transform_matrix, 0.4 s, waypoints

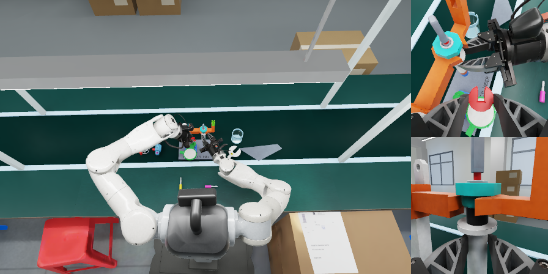R 561 -24 198, 87 49 1, 49 -87 1, 22. L 488 43 274, 19 -46 -87, -95 -30 -5, 28. Camera -152 -30 1395, 50 0 -86, -2 -100 -1
right matrix: -0.015 0.486 0.874 0.561 -0.002 -0.874 0.486 -0.024 1.000 0.005 0.014 0.198; gripper: 0.022
left matrix: 0.236 -0.953 0.188 0.488 -0.834 -0.298 -0.464 0.043 0.498 -0.048 -0.866 0.274; gripper: 0.028

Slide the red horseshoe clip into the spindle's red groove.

right matrix: -0.015 0.485 0.874 0.561 -0.003 -0.874 0.485 -0.024 1.000 0.005 0.015 0.197; gripper: 0.000
left matrix: 0.232 -0.970 0.077 0.551 -0.938 -0.244 -0.246 0.009 0.257 -0.015 -0.966 0.283; gripper: 0.000
